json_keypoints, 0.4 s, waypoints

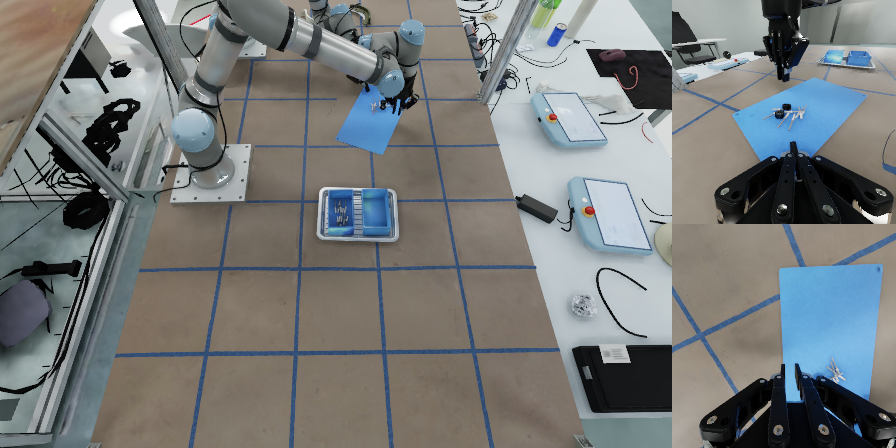R 653 -126 57, 0 0 -100, -90 43 0, 18. L 554 42 16, 35 -75 -56, -90 -43 0, 0. Camera 419 -1112 993, 0 48 -88, 100 -1 0
{"right": {"points": [652.7, -126.2, 176.8, 669.9, -134.2, 56.7, 635.3, -117.8, 56.8]}, "left": {"points": [511.6, 131.9, 83.0, 545.2, 37.4, 16.2, 563.2, 46.0, 16.2]}}

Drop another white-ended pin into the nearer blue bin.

{"right": {"points": [639.4, -8.8, 161.0, 656.1, -17.0, 40.9, 622.4, -0.1, 41.0]}, "left": {"points": [511.3, 131.8, 83.1, 544.9, 37.5, 16.2, 563.0, 46.1, 16.2]}}
